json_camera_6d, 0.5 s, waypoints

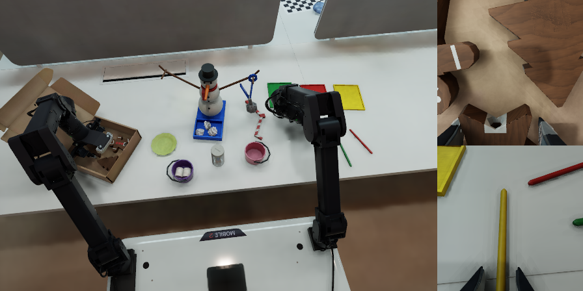R 391 -88 976, 87 23 43, 1 87 -50, 26. L -445 16 927, 19 54 82, -34 82 -46, 56. Camera 824, -2 -49 -87
{"right": {"position": [0.391, -0.088, 0.976], "rotation": [0.484, -0.439, -0.757, 0.013, 0.868, -0.496], "gripper": 0.026}, "left": {"position": [-0.445, 0.016, 0.927], "rotation": [0.921, 0.196, -0.337, -0.343, 0.818, -0.462], "gripper": 0.056}}

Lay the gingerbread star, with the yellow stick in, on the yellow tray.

{"right": {"position": [0.392, -0.087, 0.976], "rotation": [0.481, -0.442, -0.757, 0.014, 0.867, -0.497], "gripper": 0.000}, "left": {"position": [-0.444, 0.016, 0.930], "rotation": [0.923, 0.191, -0.334, -0.337, 0.819, -0.464], "gripper": 0.003}}
